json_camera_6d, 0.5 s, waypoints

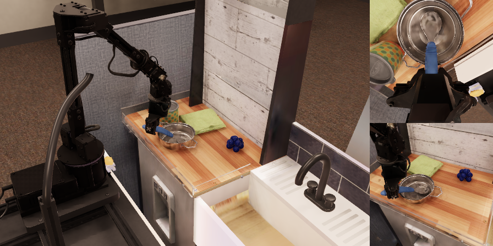R -84 8 1071, -13 76 63, -21 60 -77, 23. Camera 630, 0 -84 -54
{"arm": {"position": [-0.084, 0.008, 1.071], "rotation": [0.969, 0.233, -0.079, -0.208, 0.604, -0.770], "gripper": 0.023}}

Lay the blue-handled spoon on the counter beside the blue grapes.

{"arm": {"position": [-0.077, -0.022, 1.054], "rotation": [0.969, 0.224, -0.106, -0.225, 0.620, -0.752], "gripper": 0.000}}
